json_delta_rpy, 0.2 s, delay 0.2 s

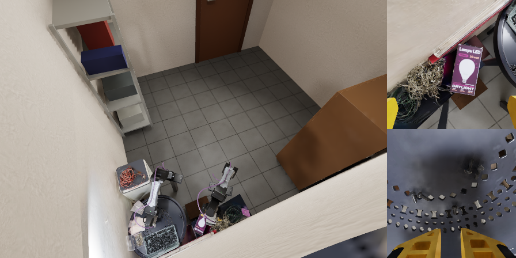R 324 -239 43, -4 1 -100, 5 -100 -2, 13. L 281 172 297, 46 0 -89, -1 -100 0, 93. Camera 448 92 1635, -52 -13 -85, -24 97 0

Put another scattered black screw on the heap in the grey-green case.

{"right": {"position": {"x": 1.0, "y": 1.3, "z": -5.9}, "rotation": {"roll": 0.5, "pitch": 0.1, "yaw": 0.0}}}
